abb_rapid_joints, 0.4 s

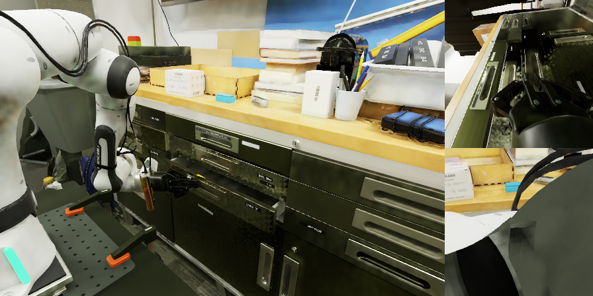R joints 32 82 13 -84 -95 73 79, 532 142 63, 56 -83 6, 11 0 -99, 22. Camera 6 -491 535, 67 64 -38, 69 -72 1
MoveAbsJ [32.3,81.5,12.7,-84.0,-94.7,72.6,79.3], vmax, fine, tool0;
g_MoveTo 22.5;

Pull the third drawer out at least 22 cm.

MoveAbsJ [32.6,79.6,12.4,-87.3,-93.2,73.3,81.2], vmax, fine, tool0;
g_MoveTo 0.2;
